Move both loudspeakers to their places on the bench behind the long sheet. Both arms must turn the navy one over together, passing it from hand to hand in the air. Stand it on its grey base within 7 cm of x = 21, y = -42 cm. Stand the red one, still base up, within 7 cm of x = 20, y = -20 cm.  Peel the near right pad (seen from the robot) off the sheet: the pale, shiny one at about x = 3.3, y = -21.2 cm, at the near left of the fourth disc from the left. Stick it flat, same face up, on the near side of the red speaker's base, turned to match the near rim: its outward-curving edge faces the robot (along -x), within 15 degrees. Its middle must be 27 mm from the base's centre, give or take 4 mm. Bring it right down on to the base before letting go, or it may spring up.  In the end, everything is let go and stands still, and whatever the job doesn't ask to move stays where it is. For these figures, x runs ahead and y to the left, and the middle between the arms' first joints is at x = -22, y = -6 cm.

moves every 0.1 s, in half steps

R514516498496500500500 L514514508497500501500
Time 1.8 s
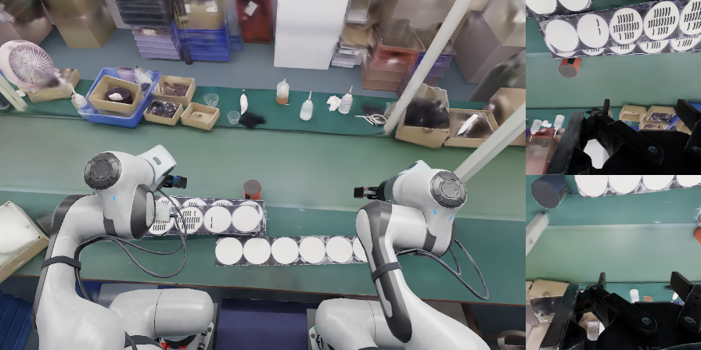C556 R590685358501589546400499505088e569641209 L432683366502588547400498508088e440641216

R530534496493502501500 L527528517494500499500
R556562492487502501500 L551552532489500500500
R578586492480504500500 L571568547487498501500
R599604490477504498500 L591584561483498499500
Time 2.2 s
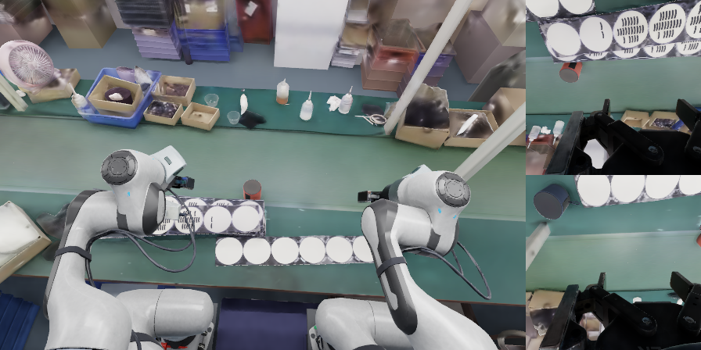C556 R596693356500591541400496507088e569638213 L438690369501590543400498507088e440637221

R609614492475504497500 L598594569478498499500
R614618495475504497500 L603598573477500498500
R615618493473504497500 L602598575477500498500
R615618493473504497500 L603592578477498498500
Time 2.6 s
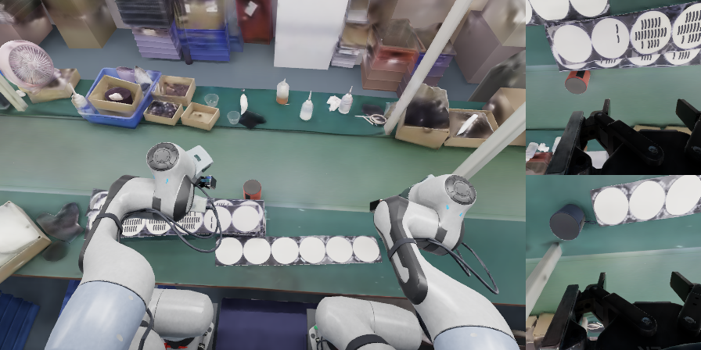C556 R610710354499596529401496510088e571628224 L451705376500594534400497507088e440625237

R615616493471504496500 L605588578477498496500
R619614495471504496500 L607588579477498496500
R623612494471504496500 L609588580477498496500
R623610494471504496500 L609590580477498496500
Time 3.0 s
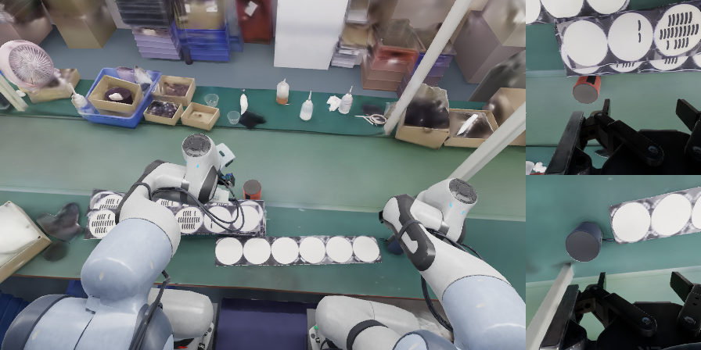C556 R624728352498598518401496514088e576619242 L465719385499597524400498507088e443616260

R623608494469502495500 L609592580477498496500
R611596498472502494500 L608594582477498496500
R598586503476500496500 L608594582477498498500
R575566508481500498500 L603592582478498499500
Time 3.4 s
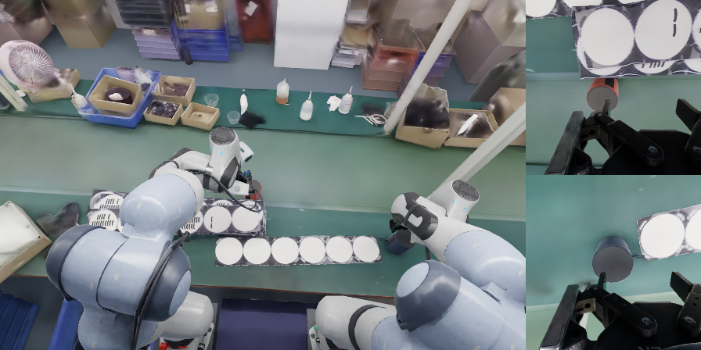C556 R639743349500600504401499516088e581615263 L480734394501599512400500507088e447615285

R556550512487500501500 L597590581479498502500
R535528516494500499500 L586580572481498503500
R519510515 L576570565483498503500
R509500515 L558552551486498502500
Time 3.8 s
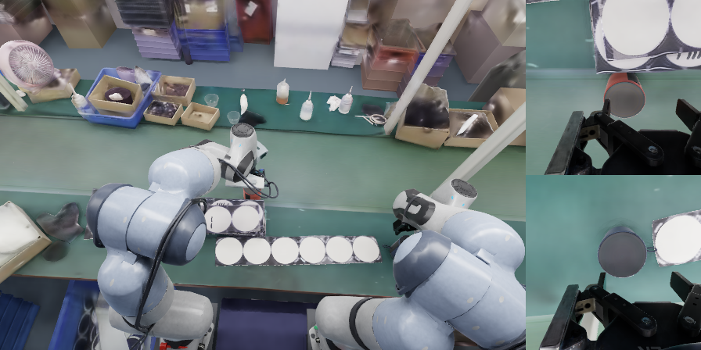C556 R644748349501600499401501517088e584615274 L492747402502600503400501506088e450620306

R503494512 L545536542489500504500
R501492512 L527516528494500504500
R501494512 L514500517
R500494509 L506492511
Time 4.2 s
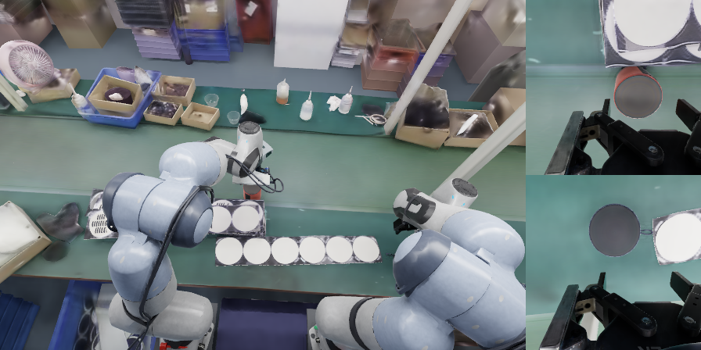C556 R645748350501600500401501517088e584615274 L496751406502600500400502506088e452624314

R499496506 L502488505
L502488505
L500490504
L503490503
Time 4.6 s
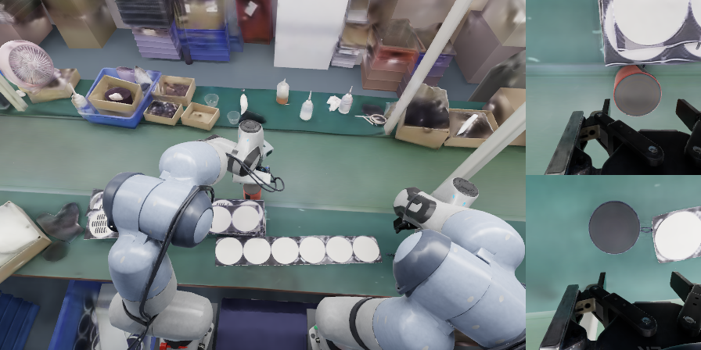C556 R645747351500600500401500516088e584615274 L496750406501600500400501506088e452624314

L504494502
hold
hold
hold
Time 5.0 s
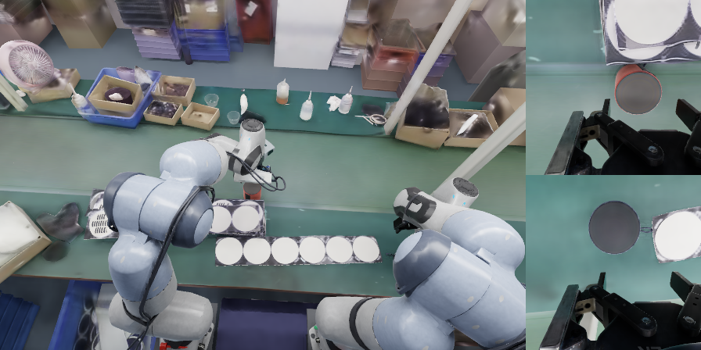C556 R645747351500600500401500516088e584615274 L497750407500600500400500506088e452624314

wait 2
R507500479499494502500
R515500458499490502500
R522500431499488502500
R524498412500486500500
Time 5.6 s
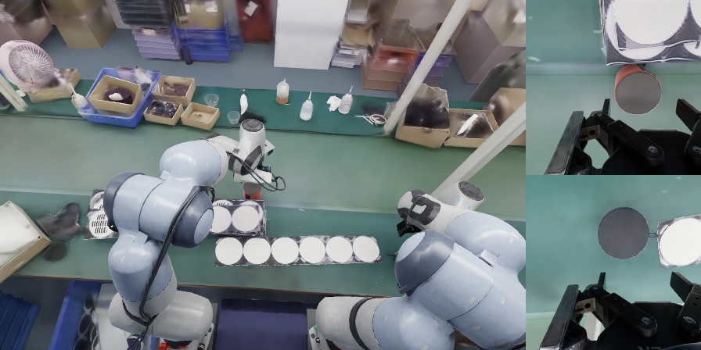C556 R648748347500600500401500512088e584615273 L497750407500600500400500506088e452624314

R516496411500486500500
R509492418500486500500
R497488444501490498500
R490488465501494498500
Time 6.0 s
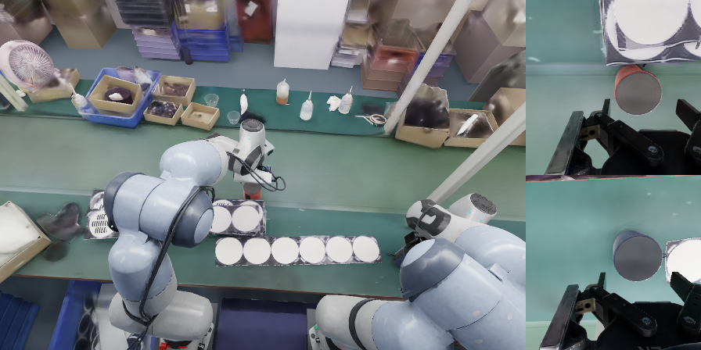C556 R652749338499600500400499508088e585615269 L497750407500600499400500506088e452624314

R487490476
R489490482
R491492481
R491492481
